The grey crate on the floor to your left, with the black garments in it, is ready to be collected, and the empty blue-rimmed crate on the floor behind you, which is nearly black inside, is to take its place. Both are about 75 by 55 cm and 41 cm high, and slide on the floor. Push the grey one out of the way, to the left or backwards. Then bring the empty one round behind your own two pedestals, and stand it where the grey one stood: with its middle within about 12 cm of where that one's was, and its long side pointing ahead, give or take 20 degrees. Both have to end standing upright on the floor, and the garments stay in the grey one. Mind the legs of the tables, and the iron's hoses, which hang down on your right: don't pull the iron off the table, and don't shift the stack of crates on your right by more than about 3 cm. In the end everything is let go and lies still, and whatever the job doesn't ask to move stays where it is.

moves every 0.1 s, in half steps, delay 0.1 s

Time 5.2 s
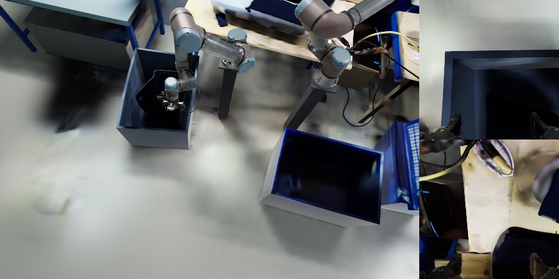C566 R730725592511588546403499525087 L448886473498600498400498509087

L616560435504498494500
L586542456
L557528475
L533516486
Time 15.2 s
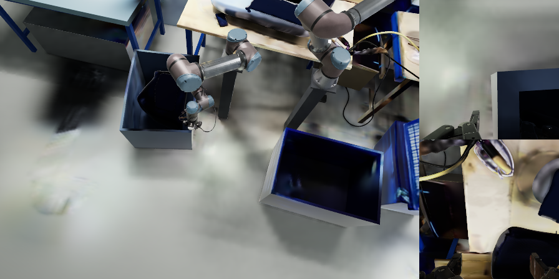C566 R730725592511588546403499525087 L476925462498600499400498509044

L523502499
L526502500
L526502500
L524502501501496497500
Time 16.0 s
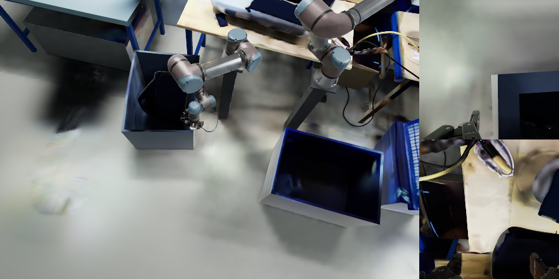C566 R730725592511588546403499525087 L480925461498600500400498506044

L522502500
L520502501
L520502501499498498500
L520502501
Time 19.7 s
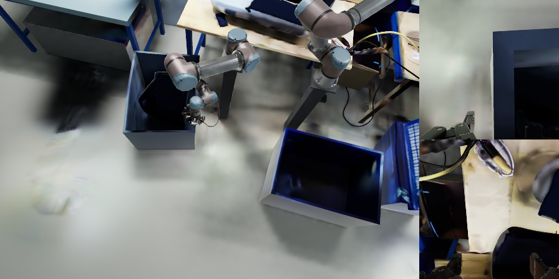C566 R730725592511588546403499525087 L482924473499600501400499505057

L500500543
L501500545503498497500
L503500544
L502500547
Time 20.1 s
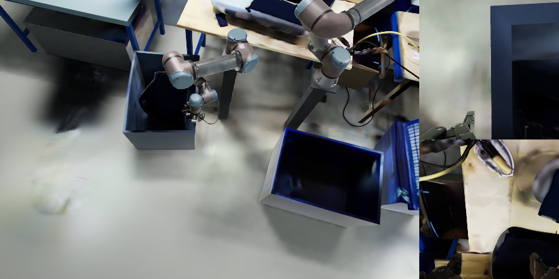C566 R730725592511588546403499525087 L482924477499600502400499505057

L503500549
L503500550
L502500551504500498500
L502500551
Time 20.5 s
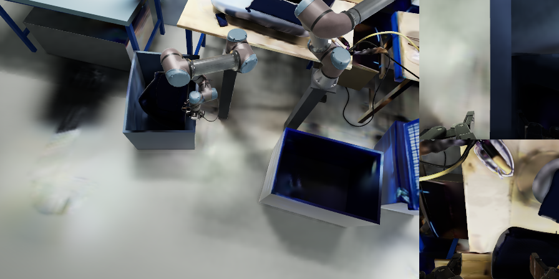C566 R730725592511588546403499525087 L482924483500600503400500505057

L502500542
L502500542
L503500544
L502500547
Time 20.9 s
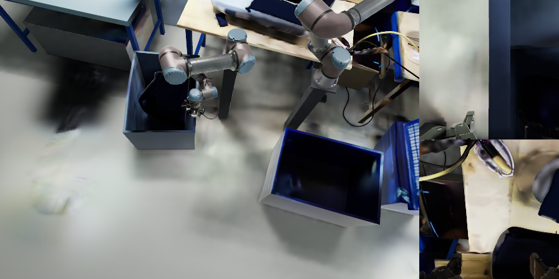C566 R730725592511588546403499525087 L482924488501600504400500505057

L503500549502500499500
L503500550
L503500550504500498500
L503498550
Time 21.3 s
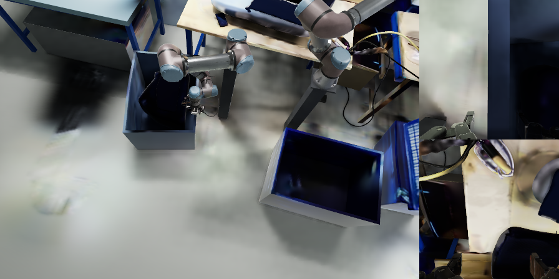C566 R730725592511588546403499525087 L482924494501600504400501505057

L503500544
L503500544
L503500544504500498500
L504500546
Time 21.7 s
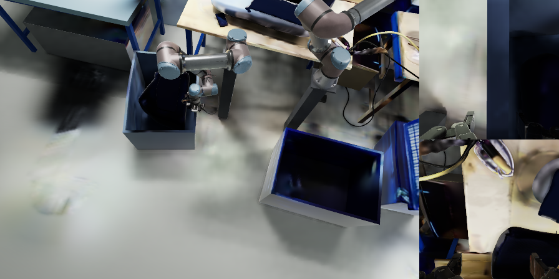C566 R730725592511588546403499525087 L482923500501600505400501505057

L503498549
L503498550
L503498550503498497500
L503500550
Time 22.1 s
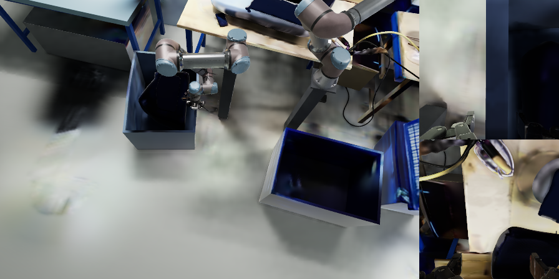C566 R730725592511588546403499525087 L482923506502600507400501505057

L504500542
L504500542
L503500544
L504500546
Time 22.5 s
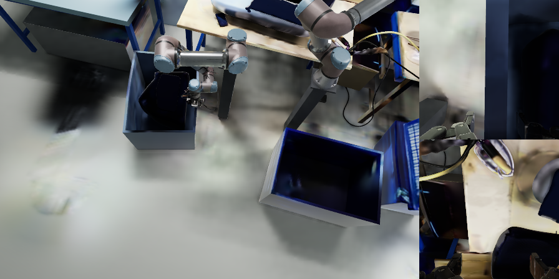C566 R730725592511588546403499525087 L482923511503600507400502504057

L503500549502500499500
L503500550
L503498550504500498500
L503498550
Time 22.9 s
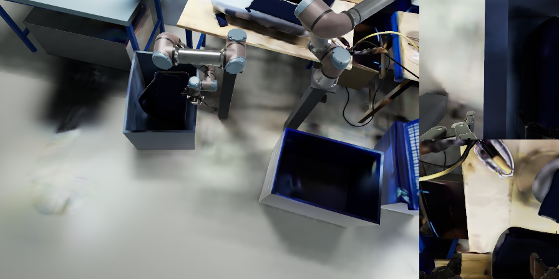C566 R730725592511588546403499525087 L482923516503600508400503504057

L505498543
L505500543
L504500542504500498500
L504500542
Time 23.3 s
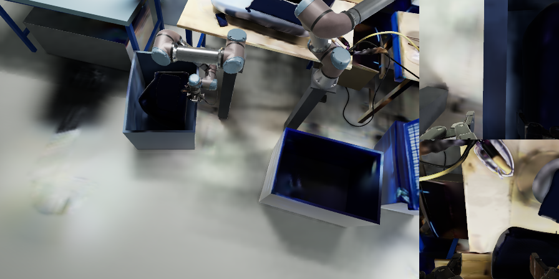C566 R730725592511588546403499525087 L483923522503600509400503504057

L504500542
L503500540
L503500538
L503500533
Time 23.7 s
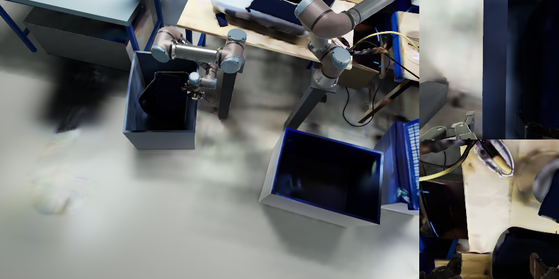C566 R730725592511588546403499525087 L483923527504599510400503504057

L502500532
L503500529502500499500
L504500524
L503500523
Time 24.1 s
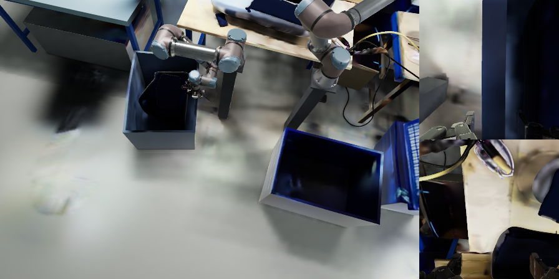C566 R730725592511588546403499525087 L483923531504599510400503504057

L504500520
L503498518501498497486
L502498516501498497487
L502500514501498497486
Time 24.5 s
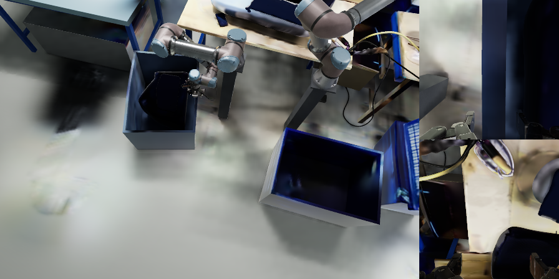C566 R730725592511588546403499525087 L483923533504599511400504504057

L501500513
L499498513
L498498512
L498498512
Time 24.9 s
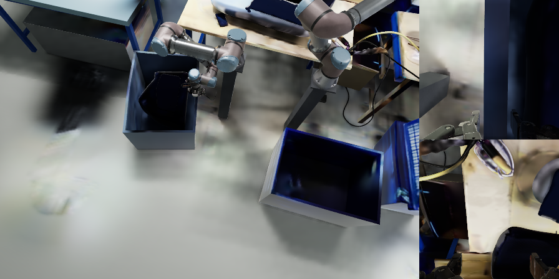C566 R730725592511588546403499525087 L484923535505599511400505504043

L498498512
L499498509
L499500509
L499500509
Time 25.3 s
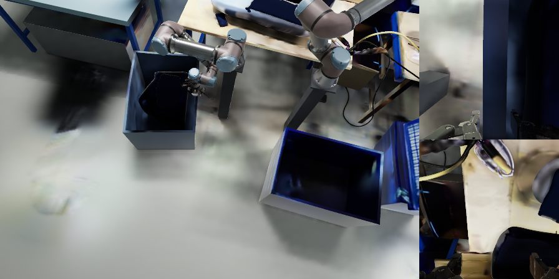C566 R730725592511588546403499525087 L483923536505599511400505504043

L501500508
L502500510
L502500510
L502500510
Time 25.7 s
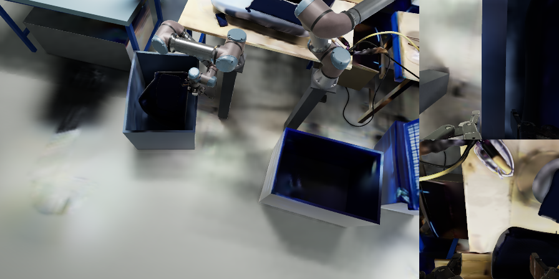C566 R730725592511588546403499525087 L483923537505599511400505504043

L503500507
L502500506
hold
hold
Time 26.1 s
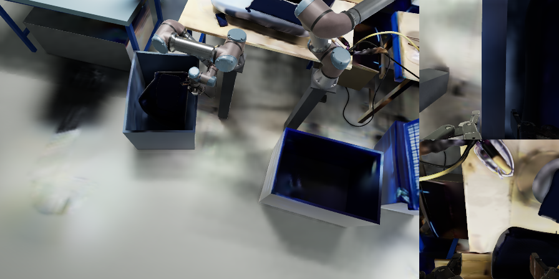C566 R730725592511588546403499525087 L483923538505599511400505504043

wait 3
L502500499
L504502498
L504502498
L504502498503500501490
L504502500501500502490
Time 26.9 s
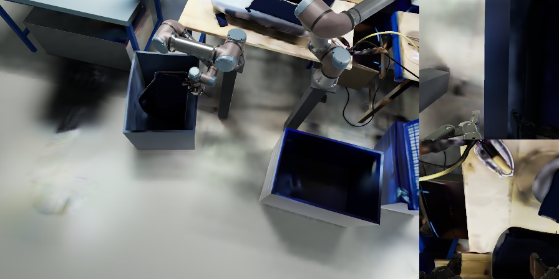C566 R730725592511588546403499525087 L484923538505599511400505504043

L502502499501500502485
L502502499500500500485
L504502498499500498491
L504502498499500498491
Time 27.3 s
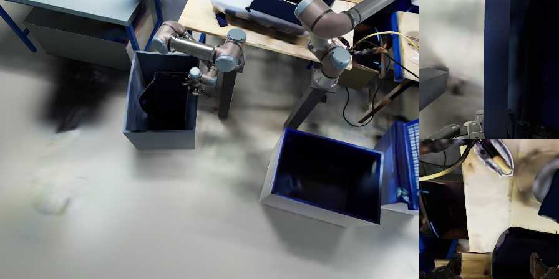C566 R730725592511588546403499525087 L484923538504599512400503504031

L504502498499500498493
L497498497499500498493
L498500496501500497493
L498500496501500497494
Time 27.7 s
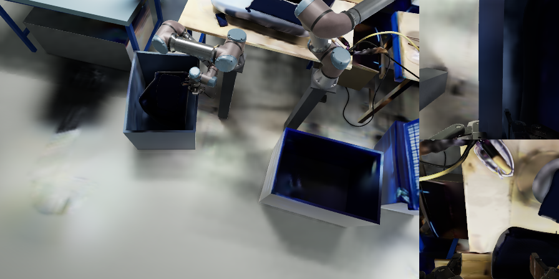C566 R730725592511588546403499525087 L483923538504599512400503504025

L497500497499500498489
L497500499499500498489
L496500500499500498475
L495500498500500500475
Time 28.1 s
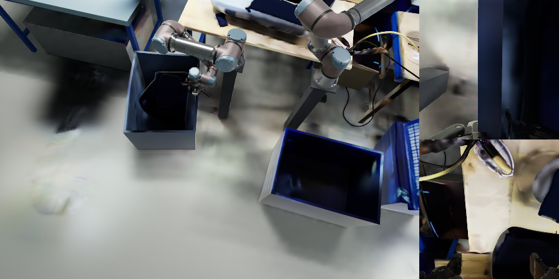C566 R730725592511588546403499525087 L483922538505599512400504504025

L495500498500500500474
L495500498
L495500498
L495500498
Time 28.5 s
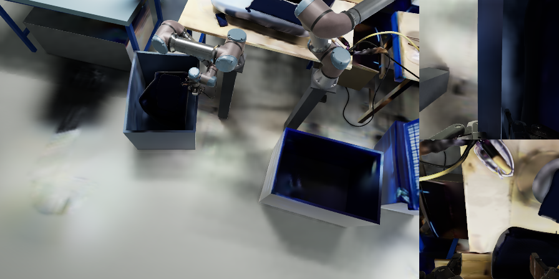C566 R730725592511588546403499525087 L483922538505599513400505504025

L496500500
L496500500
L496500500
L496500500
L496500500
L496500500
L496500500
L496500500
L496500500
L495500498
L493500499
L493500499
L493498499
L491498499
L490498497
L488496498
L487496499
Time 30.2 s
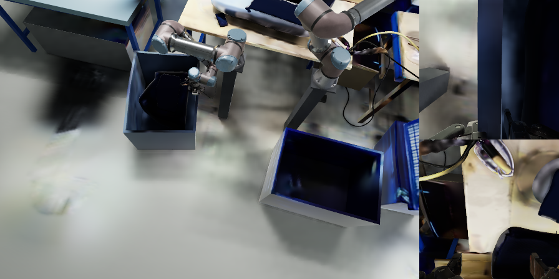C566 R730725592511588546403499525087 L483922538506599512400505504026

L487494499
L485494500
L483492501
L480492499
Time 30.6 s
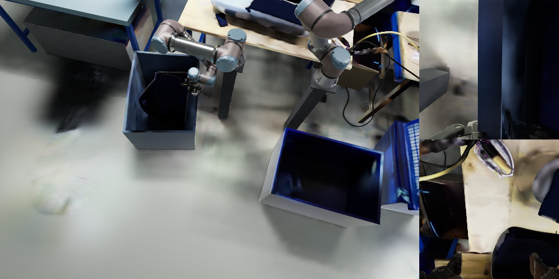C566 R730725592511588546403499525087 L483922537506599512400506504026

L480490499
L478490500
L478490500
L477488501
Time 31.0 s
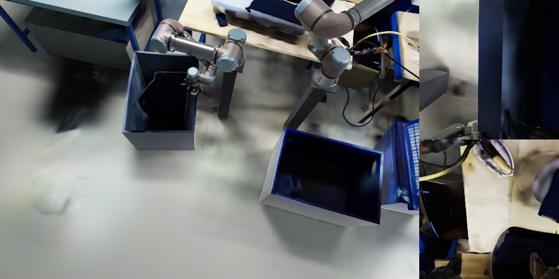C566 R730725592511588546403499525087 L481921537506599512400506504025

L476488499
L474488500
L474486500
L474486500
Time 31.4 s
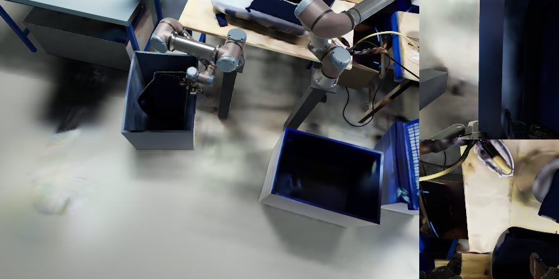C566 R730725592511588546403499525087 L480920537506599512400506504024

L471486499
L471484499
L469484498
L467484498499502503490
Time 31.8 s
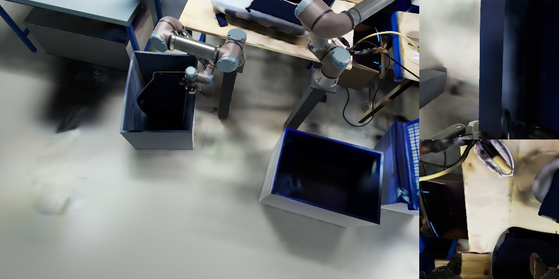C566 R730725592511588546403499525087 L478919537506599512400506504024

L467486498
L464490497
L464492497
L462496498
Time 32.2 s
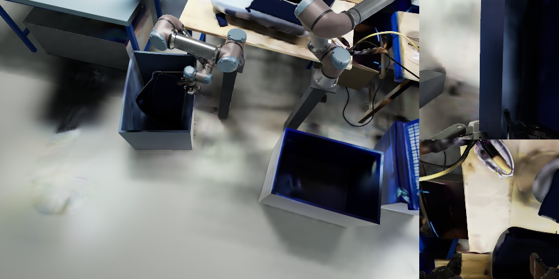C566 R730725592511588546403499525087 L476918536506599512400506504023

L462496498
L462496498
L462496498
L462496498
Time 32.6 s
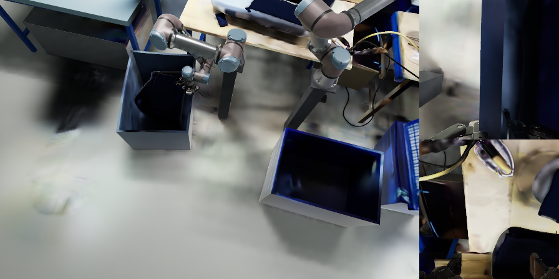C566 R730725592511588546403499525087 L472918535506599511400506505023

L461496499
L461496499
L461496499
L462496498
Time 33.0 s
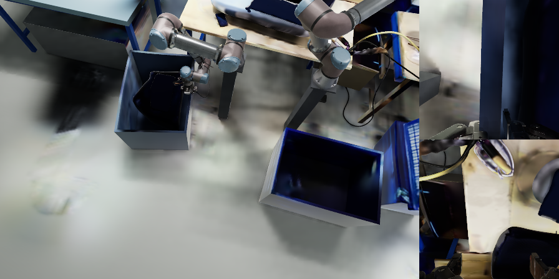C566 R730725592511588546403499525087 L469917535506599511400506505022

L462496498500502504490
L462496496
L462496496
L462496496
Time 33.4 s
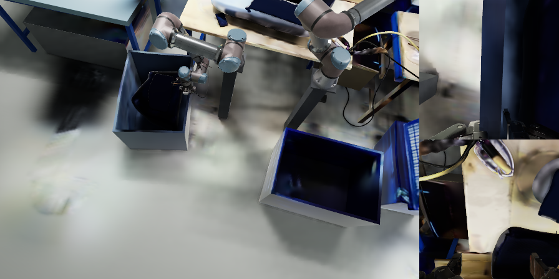C566 R730725592511588546403499525087 L467917535506599511400506505022

L467496498
L467496498
L470496499
L470496499
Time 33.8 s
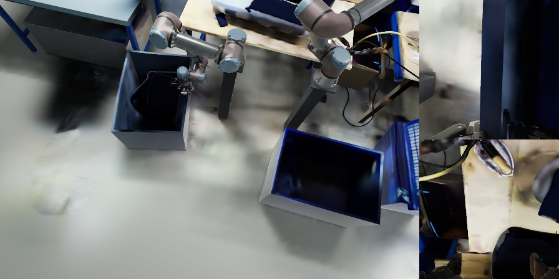C566 R730725592511588546403499525087 L464918534506599511400505506022

L471496499
L471496499
L471496499
L474496500
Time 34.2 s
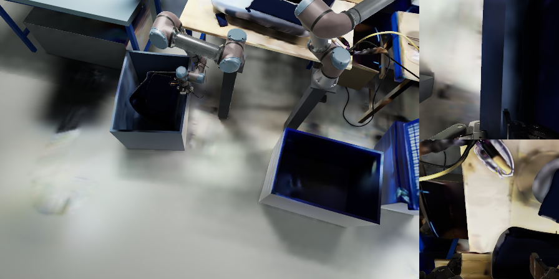C566 R730725592511588546403499525087 L462918534506599511400505506022

L474496500
L476494499499500503490
L476494499
L478494498
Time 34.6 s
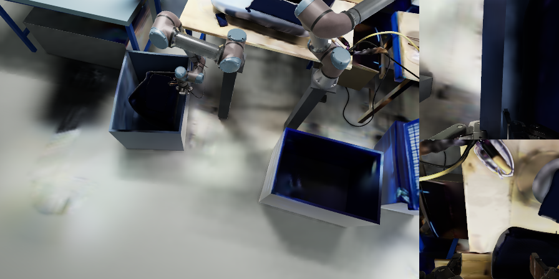C566 R730725592511588546403499525087 L461918534506599511400505506022

L478496498
L478496500
L478496500
L478496500
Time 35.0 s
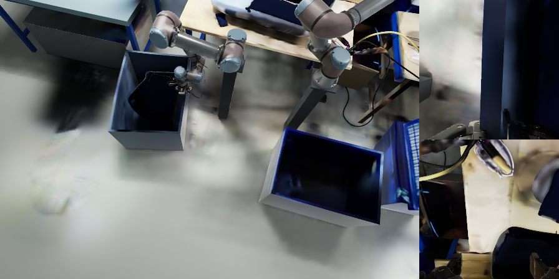C566 R730725592511588546403499525087 L460917534506599510400506506022

L478496500
L478496500
L478494500
L477494501
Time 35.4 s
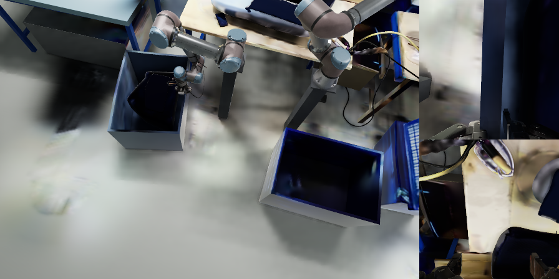C566 R730725592511588546403499525087 L459918534506599510400506506022

L478494500
L480494499
L483496501
L485496500
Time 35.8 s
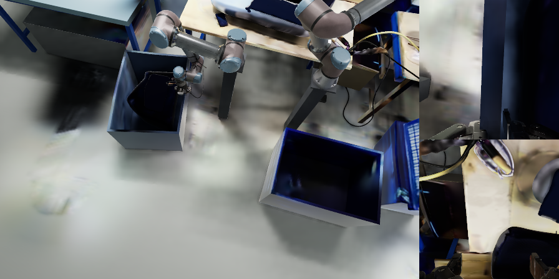C566 R730725592511588546403499525087 L458917533506599510400506506022

L486496502
L486496502
L486496502
L486496502
L486496502
L486496502
L486496502
L487496501
L487496501
L487496501
L486494502
L483494501
L481492501
L478492500
L474490500
L471488499
L467488498499502503490
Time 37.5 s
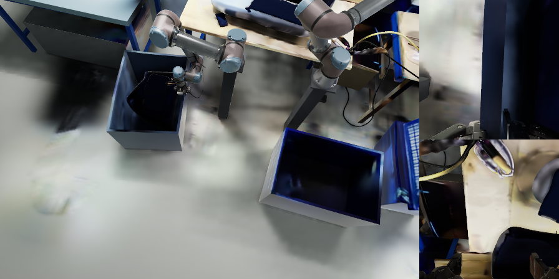C566 R730725592511588546403499525087 L457917533506599510400506506022

L465486499
L462488498
L461488499
L461490499500500504490
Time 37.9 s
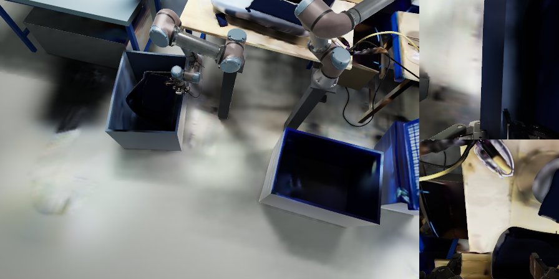C566 R730725592511588546403499525087 L455916533506599510400506506022

L461492499
L461492499
L460494497500502504490
L460494497
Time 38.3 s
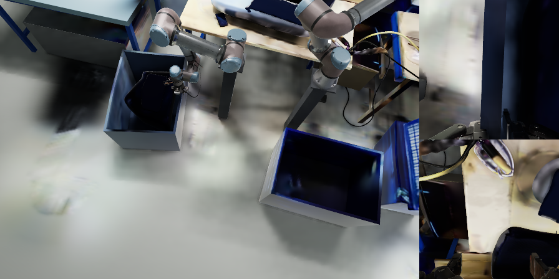C566 R730725592511588546403499525087 L452916533506599510400505506022

L460494497
L461494499
L461492499
L461492499
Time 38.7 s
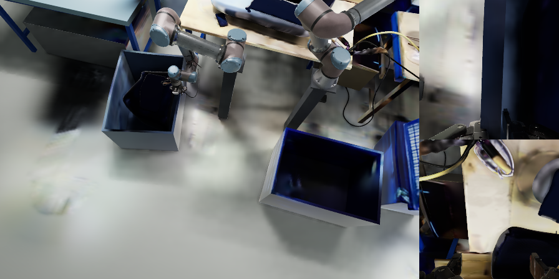C566 R730725592511588546403499525087 L449916532506599509400505507022

L458492498
L458492498
L458494498500500504490
L458494498
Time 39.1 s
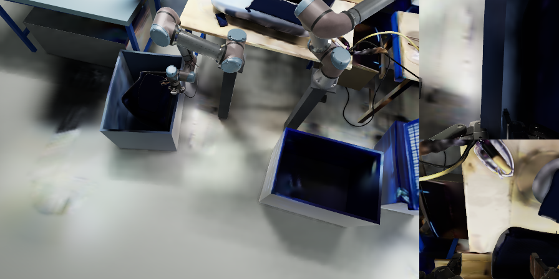C566 R730725592511588546403499525087 L446916532506599509400505507022

L500500500500500500490
hold
L512500502
L520500502
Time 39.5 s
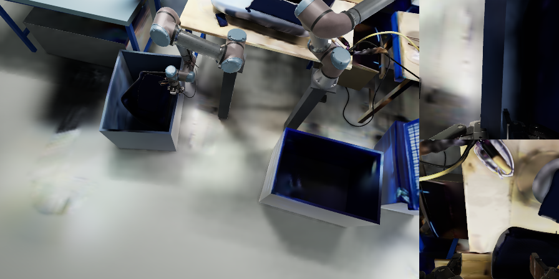C566 R730725592511588546403499525087 L446916532506599509400505507022

L531500502
L538500504
L546500503
L549498504
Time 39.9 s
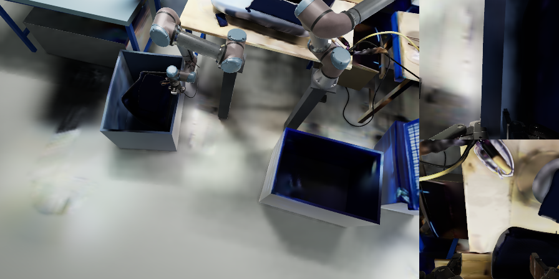C566 R730725592511588546403499525087 L447916532506599509400505508022

L558498504
L560496504
L567496505
L570494506
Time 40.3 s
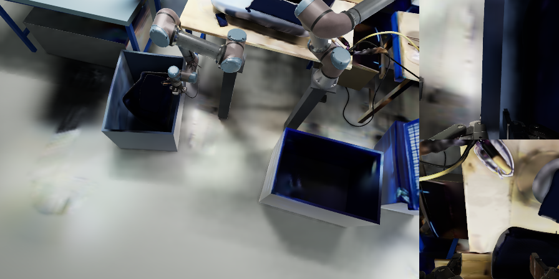C566 R730725592511588546403499525087 L450917532506599509400505508022

L578492505
L566496503
L560496504
L544496502
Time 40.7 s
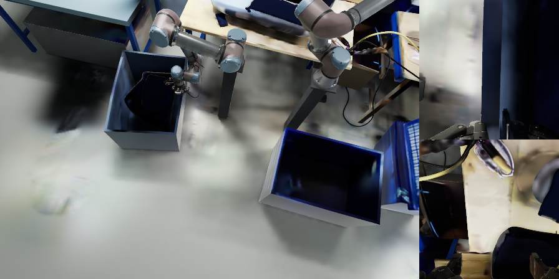C566 R730725592511588546403499525087 L455917533505599509400504508021

L524496501
L522496500
L520498501
L511498500
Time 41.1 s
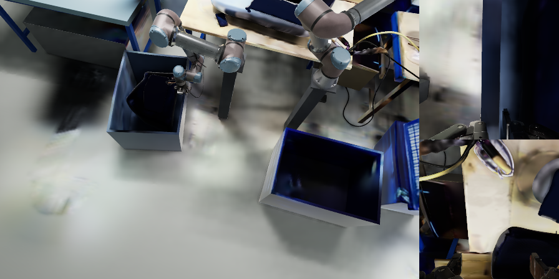C566 R730725592511588546403499525087 L458916533505599509400505507021

L506498500
L506498500
L506498500
L504498498
